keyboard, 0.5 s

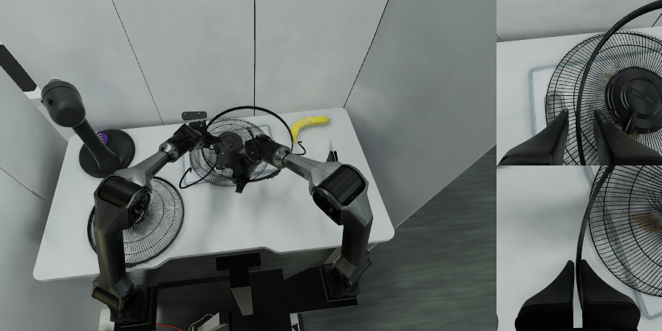R -54 820 458, -31 95 8, 19 -2 98, 4. L -185 813 617, 0 82 57, 100 0 0, 25. Camera 940, -2 85 53, 100 2 0

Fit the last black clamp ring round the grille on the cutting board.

R> x3 L> d1 f1 s1 x24
